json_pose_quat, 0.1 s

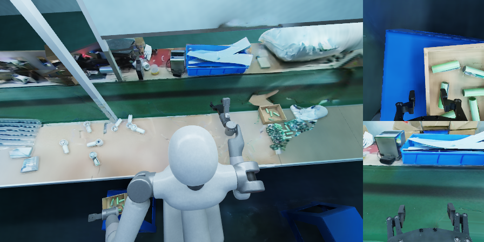R 570 -233 843, 96 12 -26, 12 -99 -2, 70. L -96 557 499, -3 25 -97, 99 13 0, 43. Camera -108 49 1897, 46 -1 -89, -7 -100 -2
{"right": {"position": [0.570, -0.233, 0.843], "rotation": [0.044, -0.793, -0.044, -0.606], "gripper": 0.070}, "left": {"position": [-0.096, 0.557, 0.499], "rotation": [0.096, -0.654, -0.746, -0.084], "gripper": 0.043}}

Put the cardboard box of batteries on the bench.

{"left": {"rotation": [0.097, -0.654, -0.745, -0.085], "gripper": 0.038}}
